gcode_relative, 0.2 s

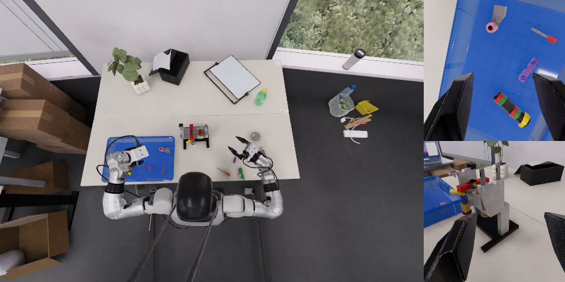R 283 -153 194, 60 80 -7, 80 -60 -2, 59. L 210 287 185, 32 -19 -93, -90 -36 -24, 52. Camera 19 -43 1053, 30 0 -95, 3 -100 1

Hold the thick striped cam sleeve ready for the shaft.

T1 G91 G1 X0.0 Y0.0 Z0.0 A0.0 B0.0 C0.0 S59.8
T2 G91 G1 X-7.8 Y13.7 Z-12.9 A-1.5 B1.4 C5.7 S53.0
